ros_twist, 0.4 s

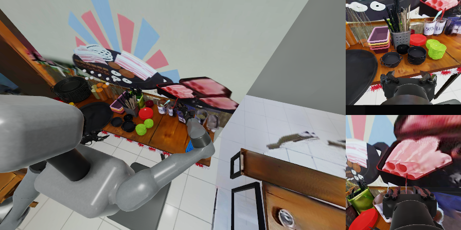R 770 -172 209, 76 63 -18, 55 -76 -35, 43. L 294 344 124, 78 -19 -59, -23 -97 0, 89. Camera 12 -367 1018, 58 20 -79, 33 -95 0

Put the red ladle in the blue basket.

right_twist: {linear: {x: 0.035, y: 0.026, z: -0.007}, angular: {x: 0.00, y: 0.00, z: 0.00}}
right_gripper: {position: 0.044}
left_twist: {linear: {x: 0.000, y: 0.000, z: 0.000}, angular: {x: 0.00, y: 0.00, z: 0.00}}
left_gripper: {position: 0.089}
